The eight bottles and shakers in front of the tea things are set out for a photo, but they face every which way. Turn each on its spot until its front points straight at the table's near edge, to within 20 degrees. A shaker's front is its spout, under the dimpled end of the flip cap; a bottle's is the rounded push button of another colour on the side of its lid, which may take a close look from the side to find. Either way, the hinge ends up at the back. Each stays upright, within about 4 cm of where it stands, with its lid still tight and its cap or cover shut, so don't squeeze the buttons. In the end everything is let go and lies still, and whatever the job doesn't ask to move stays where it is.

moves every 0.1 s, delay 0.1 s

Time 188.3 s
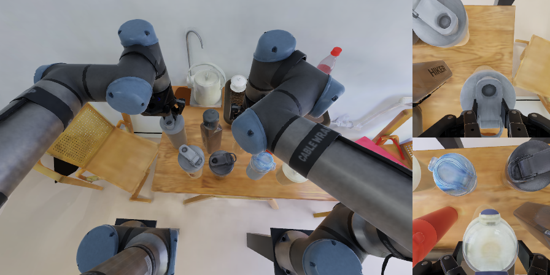C563 R532639330500600500400500509077 L462635339500600500400500506034

hold
hold
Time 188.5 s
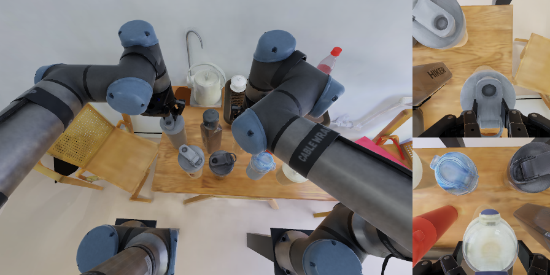C563 R532639330500600500400500507077 L462636339500600500400500509034

hold
hold
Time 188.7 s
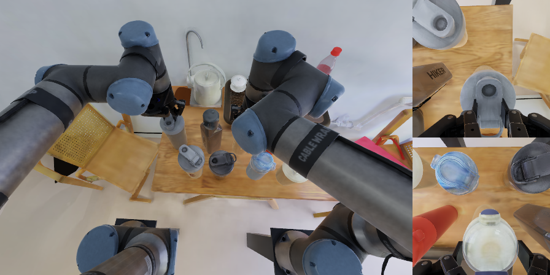C563 R532639330500600500400500506077 L462636339500600500400500509034

R500501500500501500514 L500499500500498500524
R500502500500501500510 L500500500500499500524
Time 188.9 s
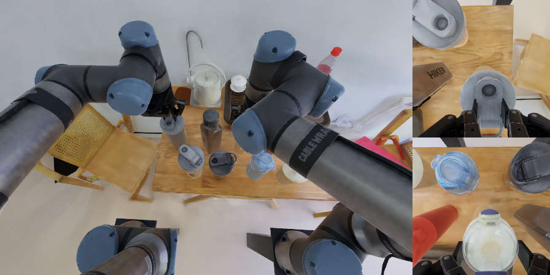C563 R533639330500600500400500506077 L462636339500600500400500508034

R500492500500501500510 L501493500500500500524
R500483500500500500510 L501485500500500500524
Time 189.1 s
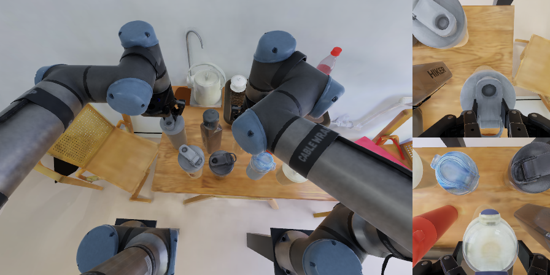C563 R533639330500600500400500507077 L462636339500600500400500507037

R502462494500491500510 L504473493500494500518
R505444489500481500500 L508464486500488500500
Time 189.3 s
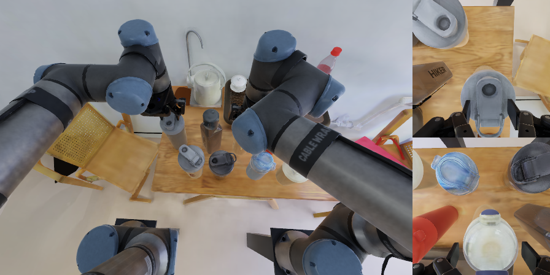C563 R533638330500600500400500507087 L462634338500600500400500506057

R512444474500469500500 L518467468500475500500
R518449460500460500500 L527472452500463500500
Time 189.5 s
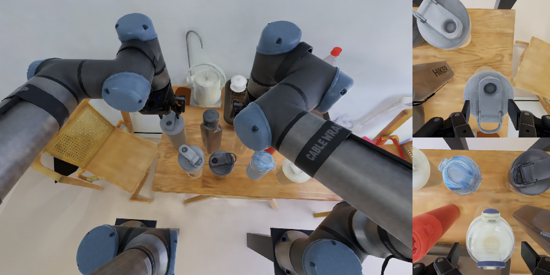C563 R533632329500600500400500501087 L463631337500600500400500502058

R525476444500450500500 L535486437500453500500
R530502433500442500500 L540498427500447500500
